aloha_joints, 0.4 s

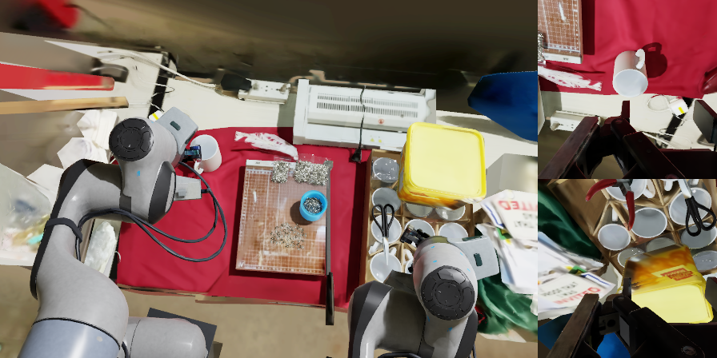R joints -9 -64 10 -169 -4 134 18, 350 -286 335, 46 -21 -86, 33 94 -5, 72. L joints 10 -40 -2 -155 1 135 -12, 409 318 311, 31 9 -94, -33 94 -2, 62. Camera 70 6 1212, 35 9 -93, 25 -97 0
[0.181, -0.692, -0.040, -2.712, 0.026, 2.363, -0.206, 0.71, -0.162, -1.113, 0.170, -2.942, -0.066, 2.344, 0.318, 0.81]

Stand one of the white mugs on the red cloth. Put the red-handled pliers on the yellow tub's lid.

[0.278, -0.329, -0.150, -2.515, 0.052, 2.392, -0.485, 0.47, -0.280, -1.042, 0.468, -2.981, -0.052, 2.421, 0.713, 0.65]
